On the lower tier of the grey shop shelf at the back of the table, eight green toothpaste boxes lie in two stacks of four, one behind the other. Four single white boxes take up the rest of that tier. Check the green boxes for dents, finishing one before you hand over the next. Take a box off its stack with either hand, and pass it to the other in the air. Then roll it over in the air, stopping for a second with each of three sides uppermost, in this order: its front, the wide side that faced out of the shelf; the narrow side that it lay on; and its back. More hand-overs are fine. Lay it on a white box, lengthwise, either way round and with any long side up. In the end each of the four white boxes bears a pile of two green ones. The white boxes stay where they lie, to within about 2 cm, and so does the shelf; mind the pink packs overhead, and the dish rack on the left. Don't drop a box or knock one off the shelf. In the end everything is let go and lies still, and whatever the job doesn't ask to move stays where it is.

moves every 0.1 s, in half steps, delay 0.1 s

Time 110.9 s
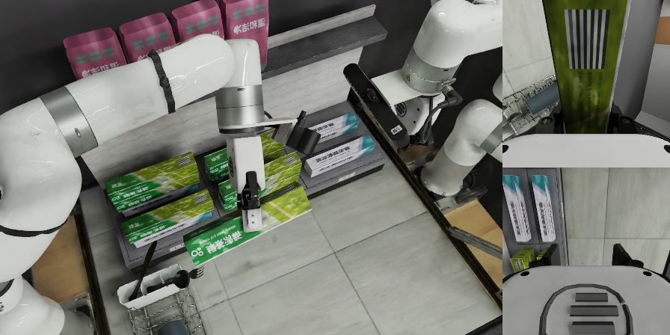C560 R576678372500600500540500408067e666634423 L504671319511562422482578560039e412631310

L520498495467488487490
L520498495467488487490
L520496495465490489490
L519498493465490489490
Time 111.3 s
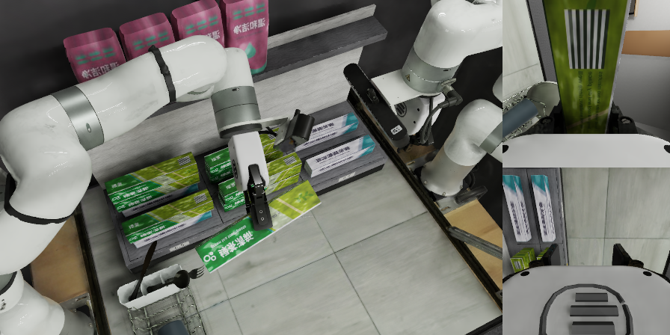C560 R576678372499600500540500408067e666634423 L509669317523539411487592537039e412632312

L520498495466488486490
L510502497480494494490
L508502498481494495490
L516492495475492490490
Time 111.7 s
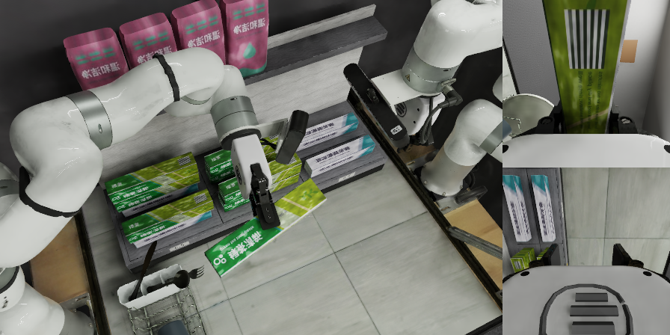C560 R576678372499600500540500408067e666634423 L512668316530521407492598520039e412633314

L511502495480494494490
L505502497480494494490
L503498501478492490490
L499504503486496497490
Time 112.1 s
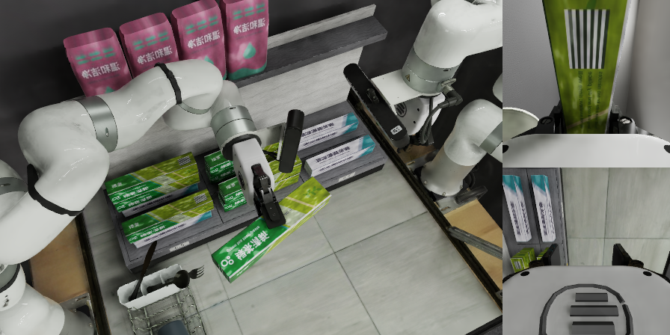C560 R576678372500600500540500408067e666634423 L514666316536502407500600502039e413633315

L500506500
hold
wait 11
R496496498 L494494506509504506490
R492490495 L490490511519506512490
